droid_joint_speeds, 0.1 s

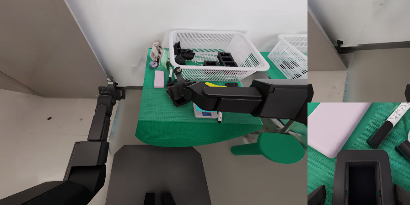R joints -55 36 93 -111 -68 -50 29, 551 -82 27, 61 32 -72, 47 -88 0, 71. L joints 6 -9 1 87 -1 -1 -35, 607 276 -49, 84 10 -54, 1 -99 -17, 99. Torso joints 200. Base. Camera 218 27 460, 50 0 -87, 0 -100 0

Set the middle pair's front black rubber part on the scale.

[0.00, 0.00, 0.00, -0.02, 0.00, -0.11, 0.18, 0.28, 0.00, 0.00, 0.00, 0.00, 0.00, 0.00, 0.00, 0.01, 0.000, 0.000, 0.000, 0.00]
